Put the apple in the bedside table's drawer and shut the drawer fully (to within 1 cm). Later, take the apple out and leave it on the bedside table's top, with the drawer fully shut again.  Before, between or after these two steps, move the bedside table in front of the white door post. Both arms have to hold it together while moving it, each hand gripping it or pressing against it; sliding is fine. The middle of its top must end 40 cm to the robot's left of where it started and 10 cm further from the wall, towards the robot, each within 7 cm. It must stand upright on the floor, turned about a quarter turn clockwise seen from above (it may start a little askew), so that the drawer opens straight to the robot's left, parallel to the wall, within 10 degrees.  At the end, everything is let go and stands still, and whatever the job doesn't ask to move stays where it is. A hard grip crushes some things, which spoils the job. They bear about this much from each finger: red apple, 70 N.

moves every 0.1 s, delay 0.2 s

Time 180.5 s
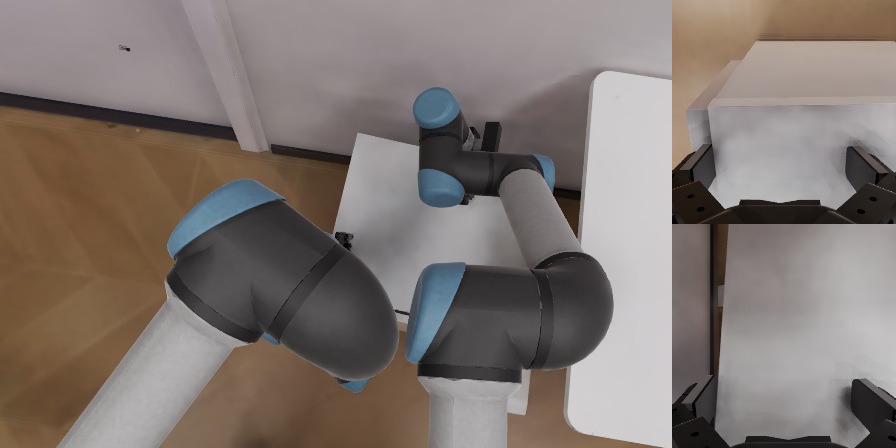C576 R563814348542590485478494403085 L493814298515599503523494597085

R497504492 L499498505
R496504490498501500500 L498498506501501500500
R495505489 L498497508
R495505489498502500500 L497497508501502500500
R494505489 L496497509
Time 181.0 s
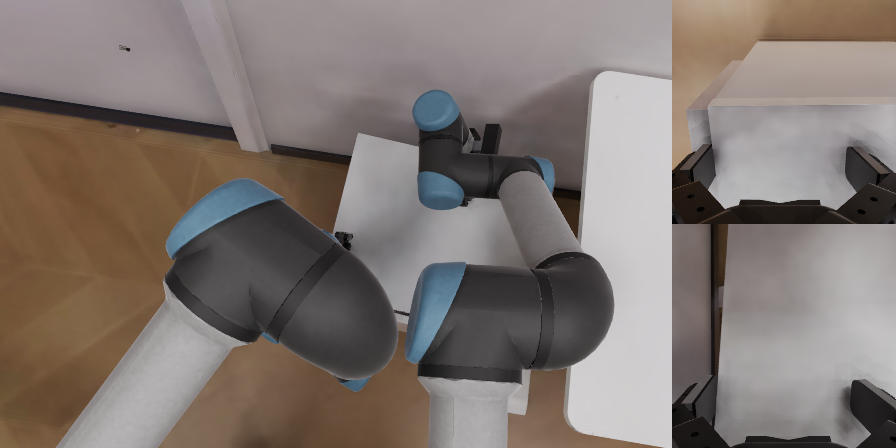C576 R563814347542590485477494403085 L493814298515599502524494597085

R493505489498502501500 L496497509502502499500
R493504489497502501500 L495497510
R493504489497502501500 L495497510502502499500
R493505488497502501500 L495497510
R493505489 L495497510502502500500
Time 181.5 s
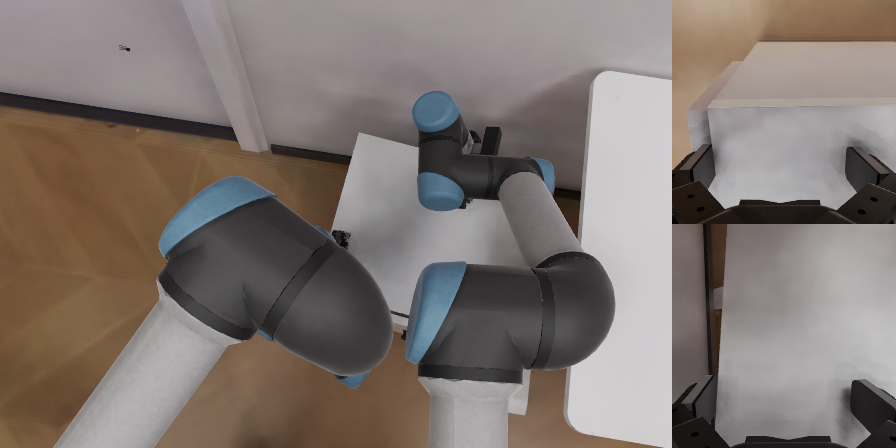C576 R562813346541590483473494404085 L491814299515599502526494596085

R493505489498502501500 L495497510502502500500
R492505488 L495497510502503500500
R492505488498502501500 L495497510
R492504489498502501500 L495497511502502499500
R492505489498502501500 L495496511502502499500
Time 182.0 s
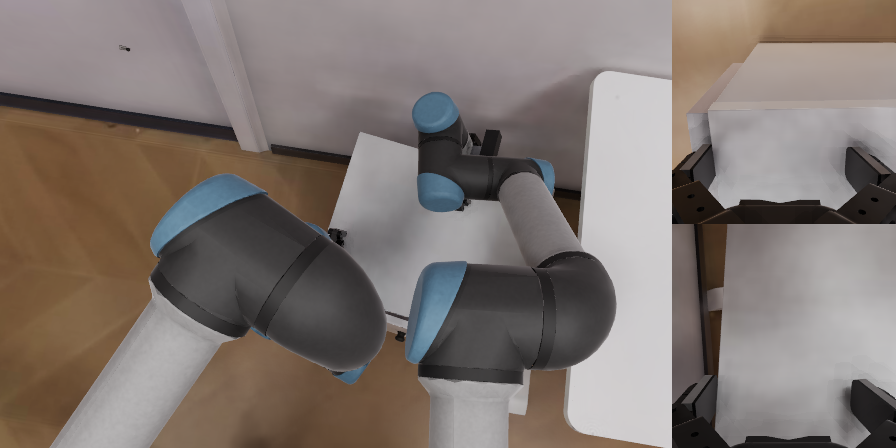C576 R562814344541590482470495405085 L488814299515599501530495595085

R492505489498502501500 L495496511502502499500
R500500500500500500500 L500500500500500500500
R500500500 L500500500
R500501500 L503499496
R499503496
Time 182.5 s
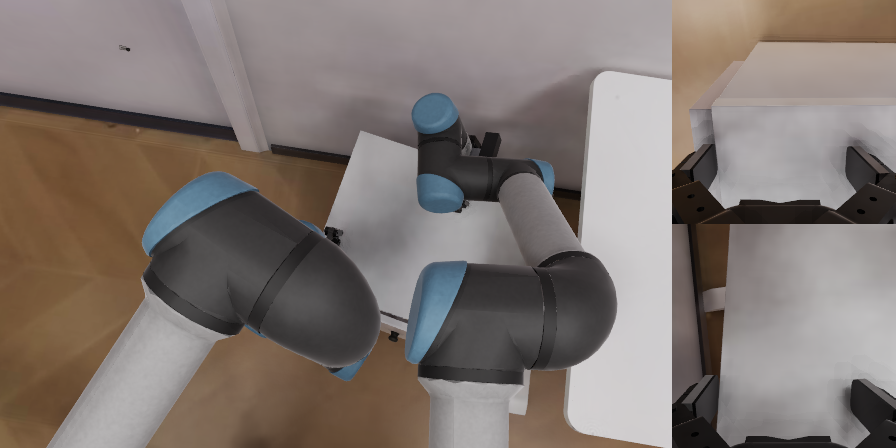C576 R561813344540590482469495405085 L487814299515599501531495595085

R500502498
R500502498
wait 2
R500501499499502500500 L500501501503502502500
R500500500497502501500 L500501502505503504500
R500500500498502501500 L500502502505502507500
L499504500503500507500
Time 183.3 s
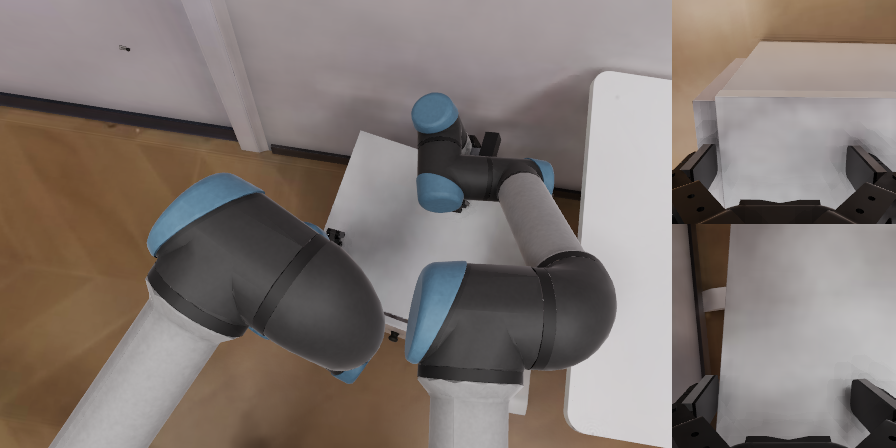C576 R561813343540590480467493406085 L488813300512599503533493594085

R501500499 L499503500501500505500
R500499499 L500502501
R500500497 L500501501
R499501496 L501501502
R498502495 L501500503
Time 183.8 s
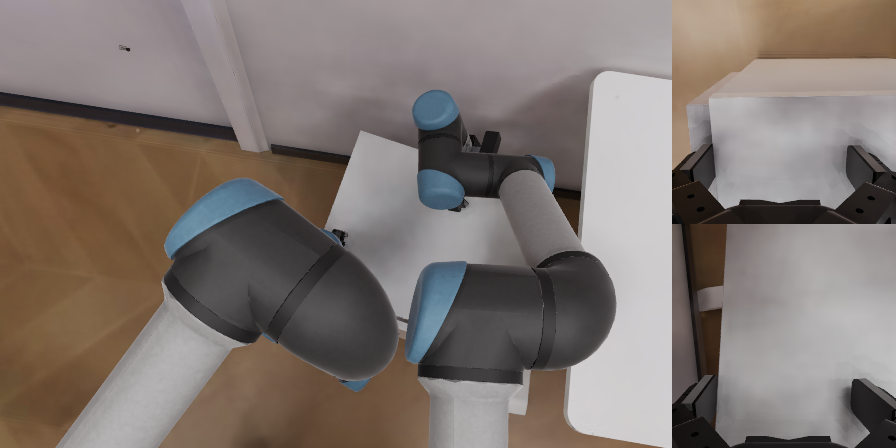C576 R561814343539590479467493406085 L488814300506600506534493594085

R498503494 L501499504
R497504492 L501499505
R496504491 L501499505
R495505489 L500498506
R494506488498501500500 L499498508501501500500
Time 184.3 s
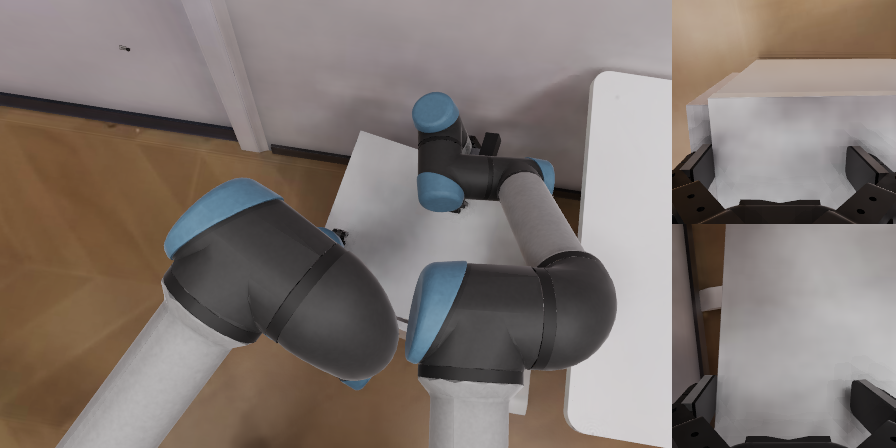C576 R561814343539590481467494406085 L488814300506600505534494594085

R493505488497502500500 L498497508
R492505488497502500500 L498497508502502499500
R500500500500500500500 L500500500500500500500
R500500500500500500500 L500500500
R502501503 L507500496
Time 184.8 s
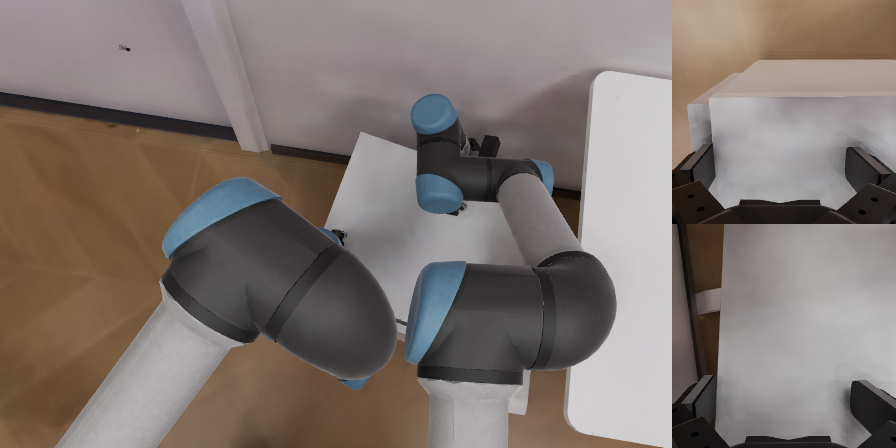C576 R560814342539590480464495407085 L486814300505600505535494593085

R500503499 L507500499
R501502501 L505500499
hold
hold
hold
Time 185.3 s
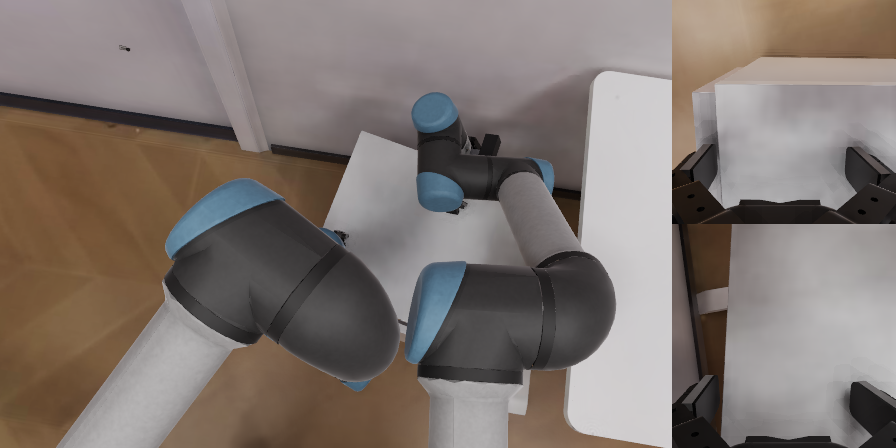C576 R561814343539590480464494407085 L488814299505600504534495594085

hold
R501498500499500500500 L495500503501501499500
R500496499498500501500 L489500505502502499500
R500496500 L490500504
R501496502 L488502502
R502496503 L485502503
R501497502 L486502503
R501496502 L491502502
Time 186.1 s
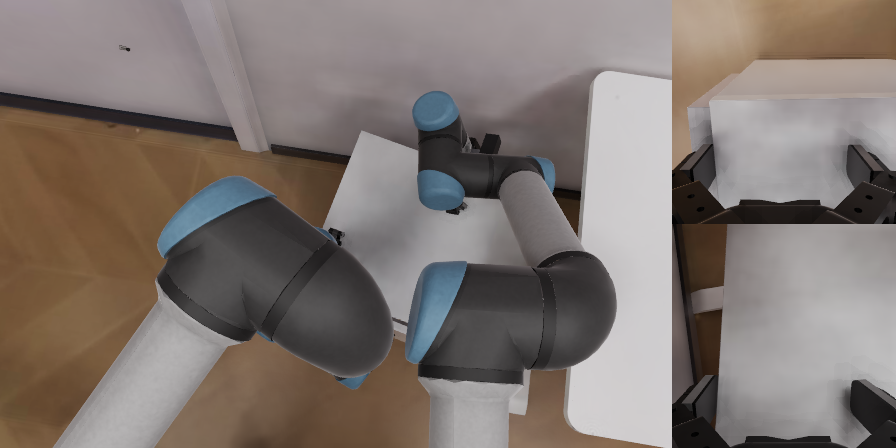C576 R560814342538590478465492407085 L484814301506600506536492593085

R501497501 L496502501
R500498499 L496502502
R499500497 L497501503
R498501497 L497501503
R497502496 L498500504
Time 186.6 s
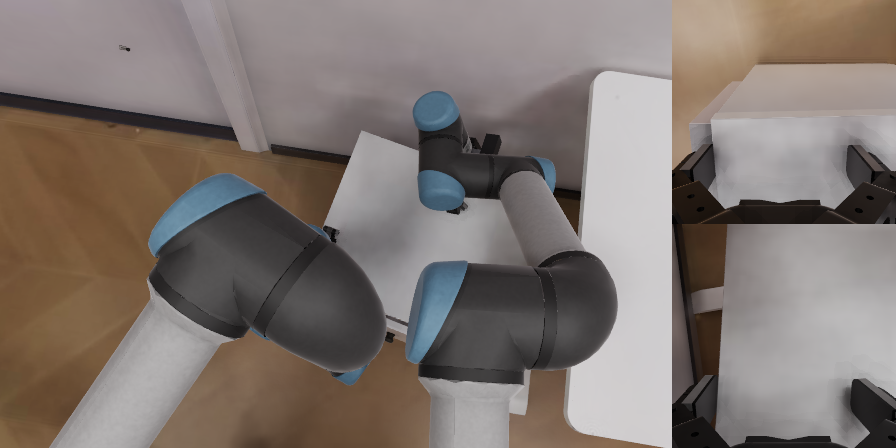C576 R560814342538590478465493407085 L483814302506600505536493593085

R496502495 L498500504
R495503493 L497500505
R494504492 L497499506
R493504490499501500500 L496499507
R493504490 L496498508501501500500
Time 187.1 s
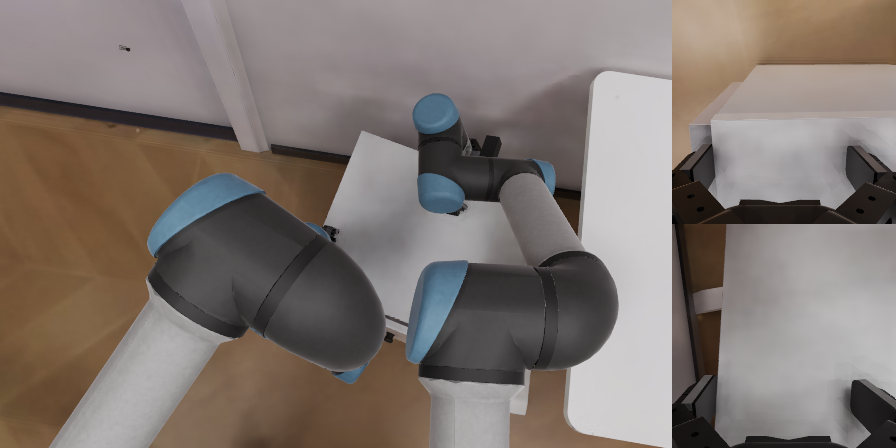C576 R560814341539590479464494407085 L483814302506600505536494593085

R492504490498501500500 L495498508501502500500
R491504490498501500500 L495498509
R491504489498502501500 L494498509502502499500
R490504489498502501500 L494498509502502499500
R490504489498502501500 L495498509502503499500
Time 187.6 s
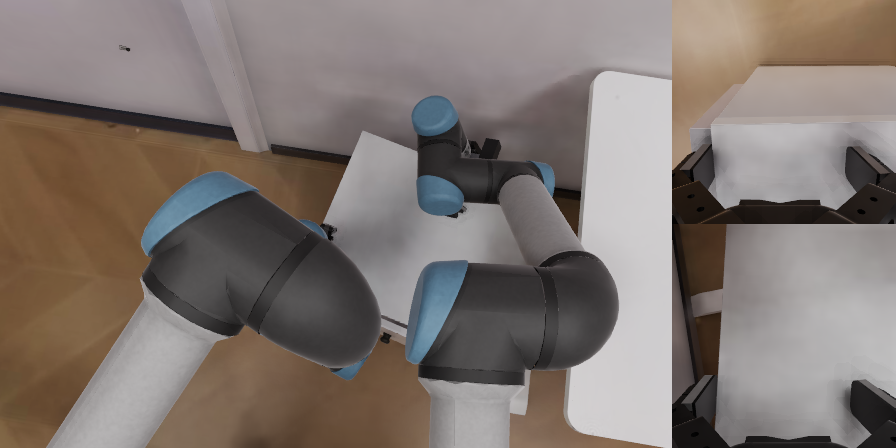C576 R560814340539590478461495408085 L481814303506600504539494592085

R500500500500500500500 L500500500500500500500
R500500500 L500500500
R497504499 L500499500
R505501510 L497499502
R503502506 L498499501
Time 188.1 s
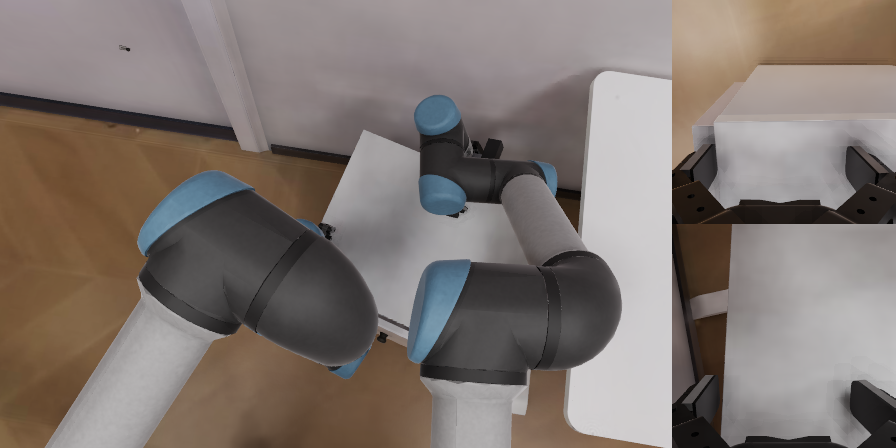C576 R562813341538590478460495408084 L480814303506600505540493592085

R501503501 L498500500
R501504505 L498500500
R500502499 L498500500
R500504501
R500502499
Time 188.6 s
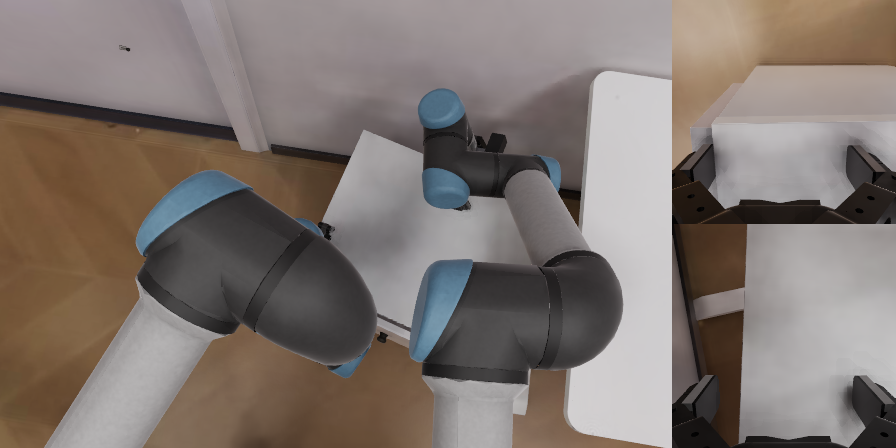C576 R562813343538590478461494408085 L480814304506600505540493592085

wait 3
R499502497 L499501498
R497502494499500501500 L498502497500501500500
R496501492 L498502497
R496500494 L499502497
R497499496 L499502498
R497498497 L500502499
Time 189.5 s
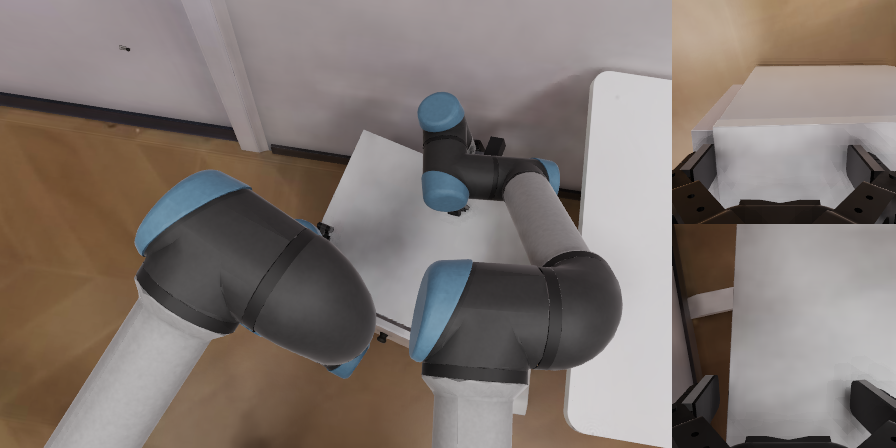C576 R562814340537590477460493408085 L480814304507600505540493591085

R496498497 L500502500
R496499498 L501502501
R495500497 L501501501
R495501496 L501500501
R494502495 L501500502
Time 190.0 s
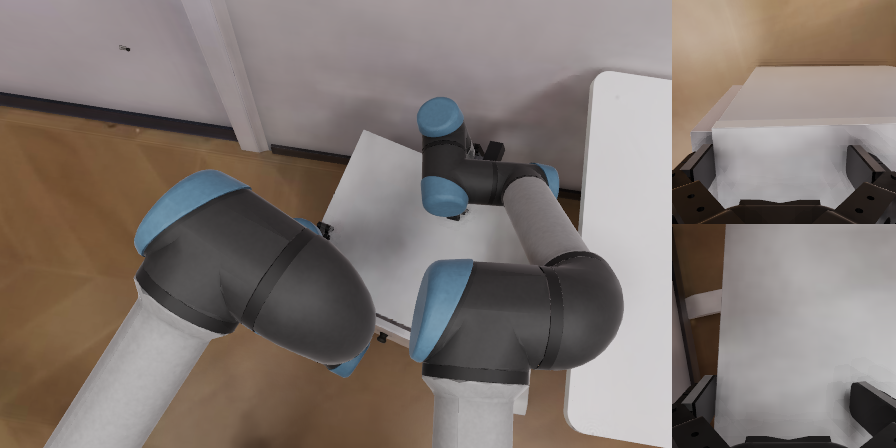C576 R561814339537590478460494408085 L480814304506600505540493591085

R493502494 L501500503
R491503492499501500500 L500499504
R490504490 L500499506500501500500
R490503490 L499499506501502500500
R490503490498500500500 L499499507
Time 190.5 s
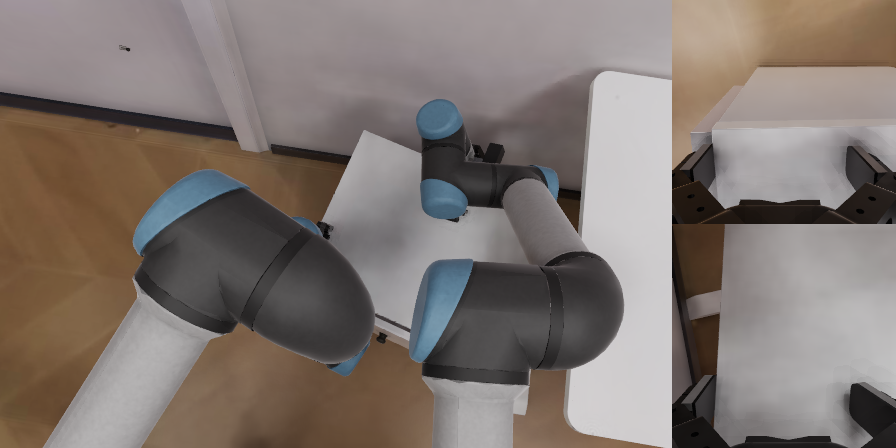C576 R561814338538590478459495409085 L479814304506600504541494591085

R489503490498501500500 L498498508501502499500
R488503490498502501500 L498498508501502499500
R488503490498502501500 L497498508501503499500
R488503490 L498498509
R488503490498501501500 L498498509501502499500
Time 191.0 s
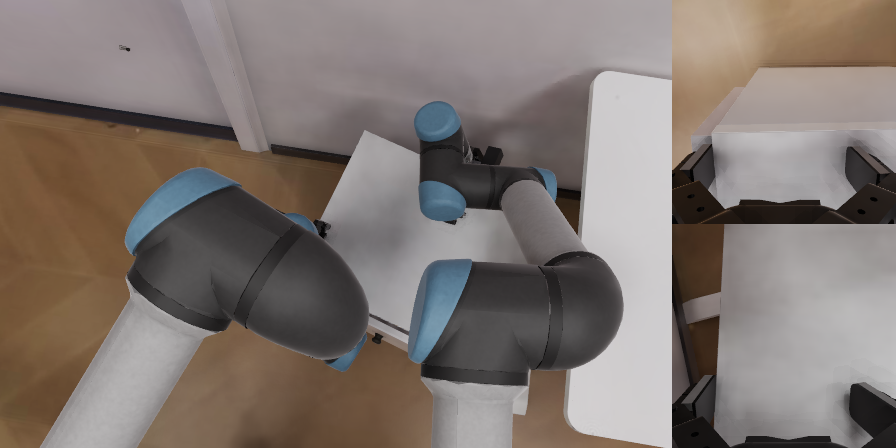C576 R560814337537590477456495410085 L477814305506600503544494590085

R488503490498501501500 L498498509501502499500
R488503490498502501500 L498498509502503499500
R488503490498502501500 L498498510502503500500
R487503490498502501500 L498498510502503500500
R500500500500500500500 L500500500500500500500
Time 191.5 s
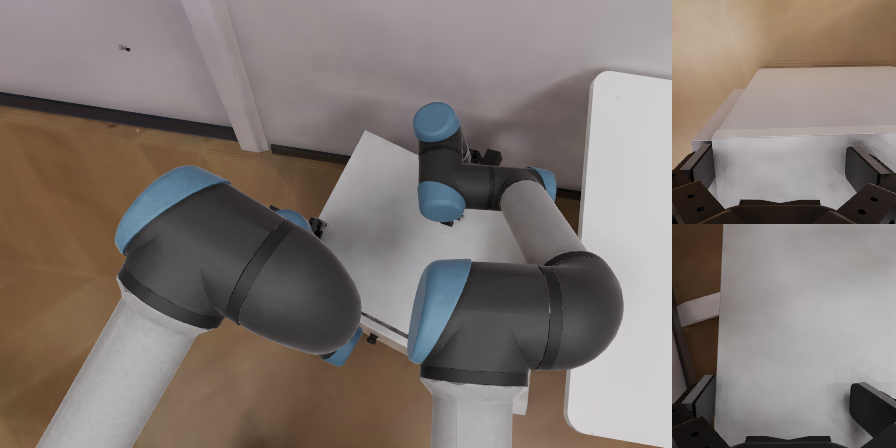C576 R560814336537590476453496412085 L475814306506600503547494588085

R500500500 L500500500500500500500
R505499506 L503498501
L505498503
R499501499 L502499502
R499502498 L502500501
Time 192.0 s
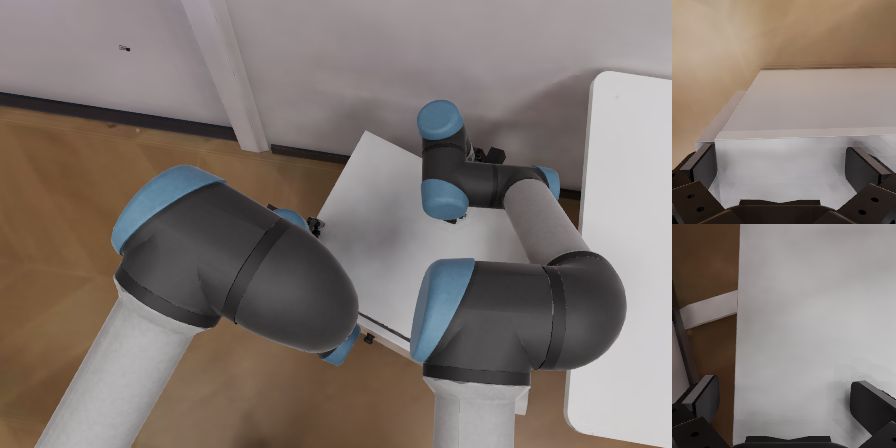C576 R561814337537590476453496412085 L473814306505600503548495588085

R499502499 L502500501
L502500501
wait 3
R498499496499499501500 L501500499501499499500
R497496493497499502500 L499499497502498499500
R497496495497499501500 L505500495
R499495500 L510502493
R500497502 L515504491
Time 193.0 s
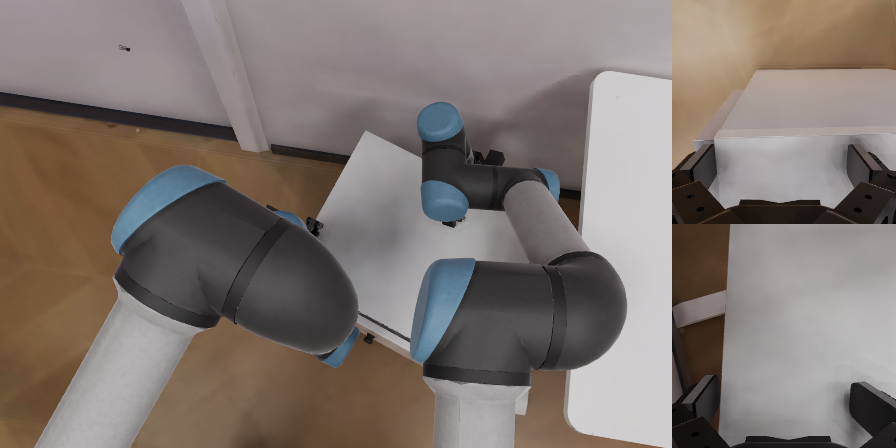C576 R560814334536590473454492412085 L474813306507600505546492588085

R500498502 L514504491
R500497501 L510504494
R499497499 L505503497
R498499497 L503502499
R497499497 L503502500
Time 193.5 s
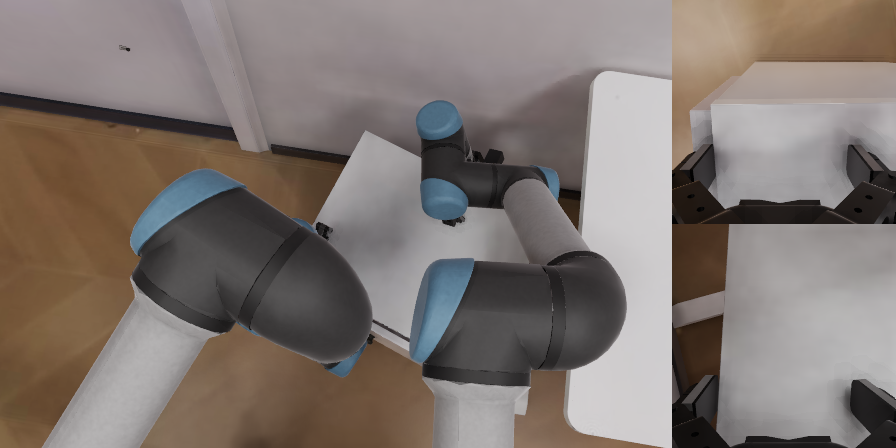C576 R560814334536589474454493412085 L478814304506600505546492588085

R497500496 L504501501
R496501495 L504501502
R495501494 L503500503
R494502492 L503500504
R492502491 L503499505500501499500
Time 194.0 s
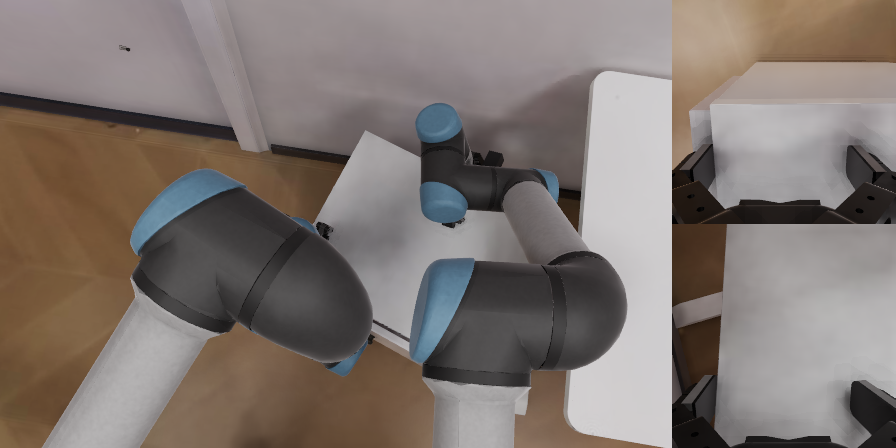C576 R560814334536590475454494412085 L478814304506600504546493588085

R491503490499501501500 L502499506
R490503489 L501498507501502499500
R490502489498502501500 L500498508
R489502489497502501500 L500498508501502499500
R488502489497502501500 L499498509501502499500
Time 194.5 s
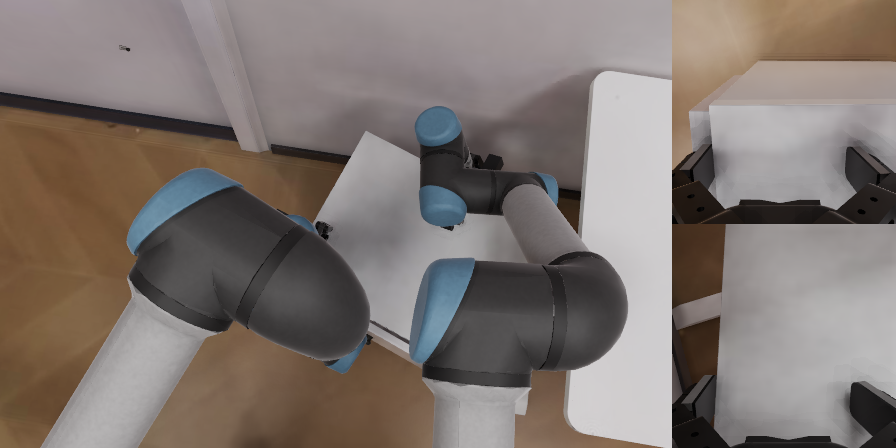C576 R559814333536590475452495412085 L477814304506600503548494587085

R488502490 L499498510501503499500
R488502490498501501500 L498498510502503500500
R488502490498502501500 L499497510502502499500
R487502489498502501500 L499497510502502499500
R487502489498502502500 L499497510502502499500
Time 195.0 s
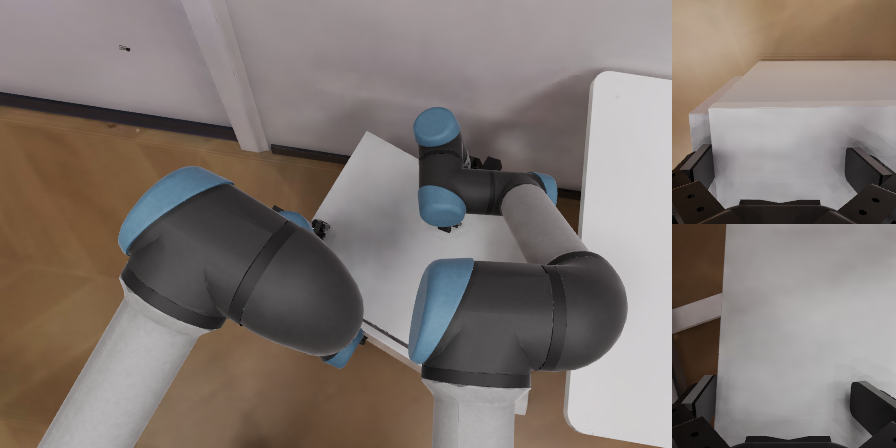C576 R558814331536589473448495414085 L475814305506600503551495586085

R487502489 L498498511502503500500
R487502490498502502500 L499497511502503499500
R487502490 L499497511501503499500
R487501490498502501500 L500497511
R487501490 L499497511502502499500
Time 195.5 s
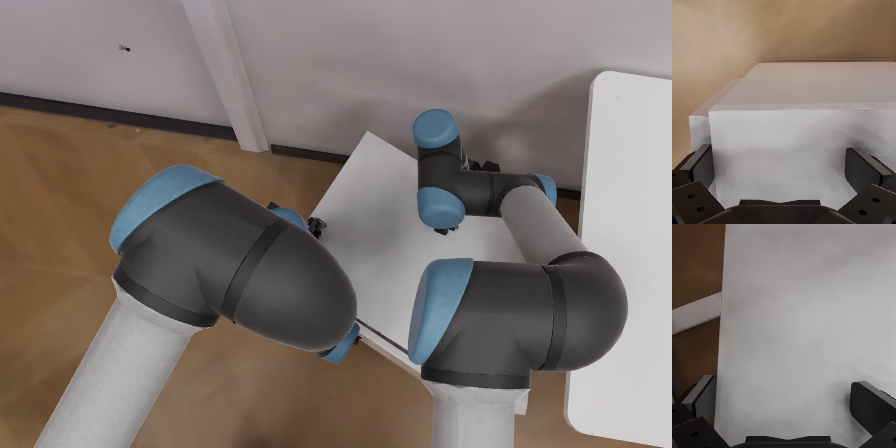C576 R557814329534590472445495417085 L473815307506600502555495583085

R487501490498502501500 L499497511502502499500
R487501491 L500497512502503499500
R500500500500500500500 L500500500500500500500
R500500500 L500500500
R503500504 L502499500
